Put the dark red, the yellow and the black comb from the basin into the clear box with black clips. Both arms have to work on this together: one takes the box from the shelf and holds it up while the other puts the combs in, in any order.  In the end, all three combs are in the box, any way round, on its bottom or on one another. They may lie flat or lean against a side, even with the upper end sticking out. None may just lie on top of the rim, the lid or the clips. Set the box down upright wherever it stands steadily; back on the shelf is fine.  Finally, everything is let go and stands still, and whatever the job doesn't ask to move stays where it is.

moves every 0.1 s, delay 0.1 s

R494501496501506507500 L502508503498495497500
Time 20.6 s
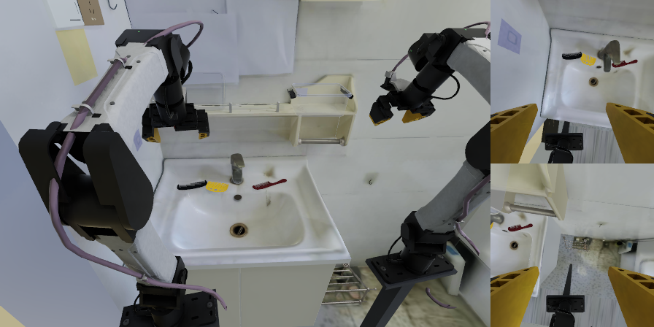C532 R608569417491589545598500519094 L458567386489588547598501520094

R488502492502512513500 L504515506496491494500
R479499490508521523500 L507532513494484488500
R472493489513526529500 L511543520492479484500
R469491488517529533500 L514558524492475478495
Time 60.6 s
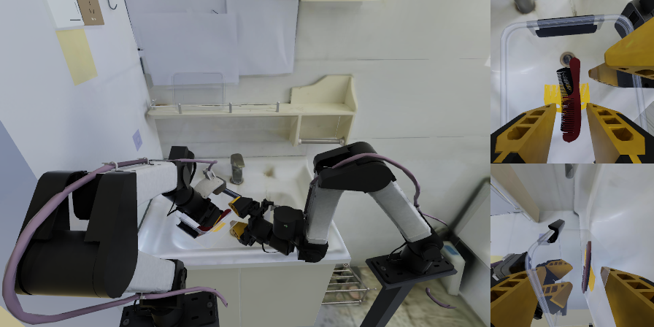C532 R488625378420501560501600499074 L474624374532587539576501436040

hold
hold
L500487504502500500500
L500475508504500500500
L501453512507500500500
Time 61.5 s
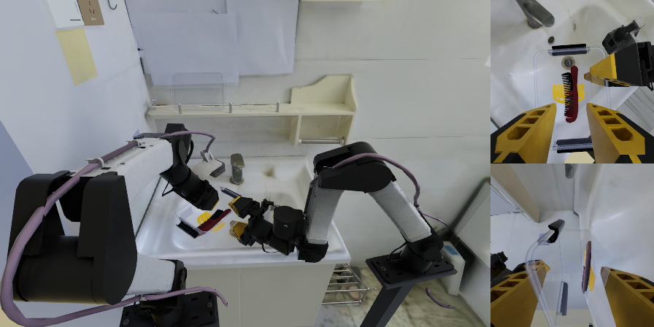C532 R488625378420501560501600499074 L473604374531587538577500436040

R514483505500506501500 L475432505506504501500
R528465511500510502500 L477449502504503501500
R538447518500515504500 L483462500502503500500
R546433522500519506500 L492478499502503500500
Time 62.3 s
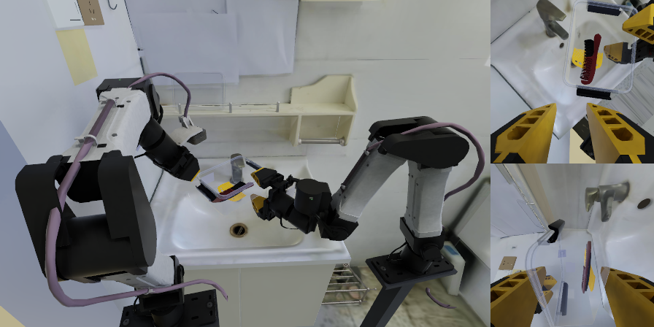C532 R508598385435499576498600499074 L464585372531588537578499437040

R561446524500521503500 L500492503503502500500
R564447523500522503500 L500493503503501500500
R566447522500521502500 L501496502
R568449523500521502500
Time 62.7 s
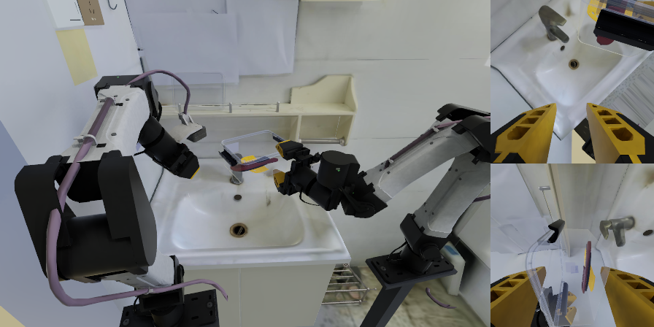C532 R526580391450499587497600500074 L464584373532587539577500436040

R569448523500521502500
R567448526500520502500
R564444528501519503500
R561445536501518503500
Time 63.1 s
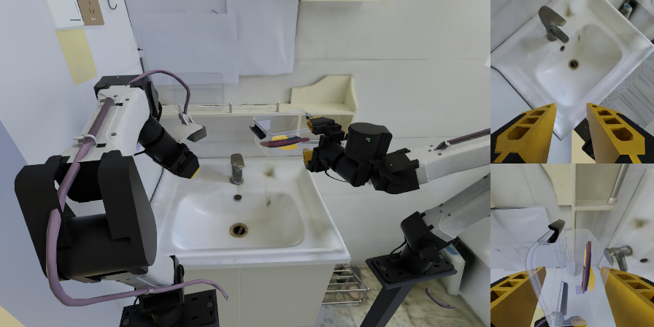C532 R547566399469501595501600499074 L464584373532587539577500436040

R557451541501516502500
R547464548501514501500
R535473552501510501500
R522484551500507500500
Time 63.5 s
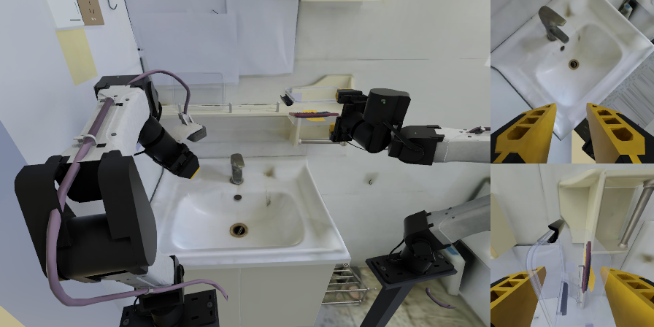C532 R567554415492500600500600500074 L464584373532587539577500436040

R512490548500504499500
R503497540499501499500
R500498534500501500500
R501494525502501503500
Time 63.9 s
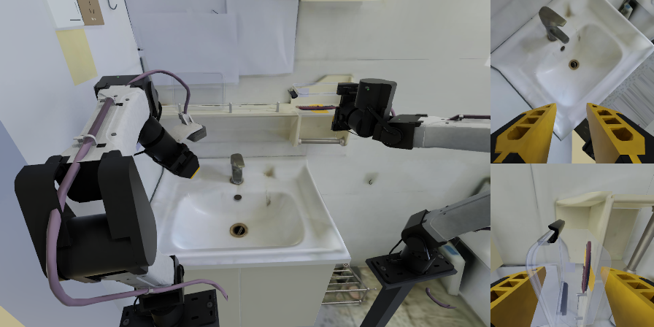C532 R570557430499505600504600495074 L464584373532587539577501436040

R502495521503501503500
R502501514503501502500
R502506509
R502510504501500501500
